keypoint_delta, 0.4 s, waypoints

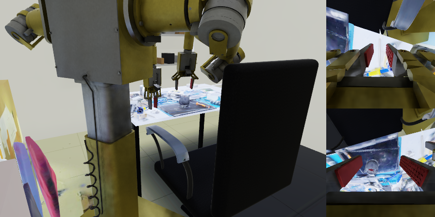R 116 235 1094, -5 98 21, -97 1 -25, 78. L -55 316 1028, 0 100 -1, -72 -1 -70, 29. Camera 384, 0 31 95, 100 0 0

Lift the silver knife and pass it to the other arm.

R500500500505500501496500499 L501550500506500503498499495
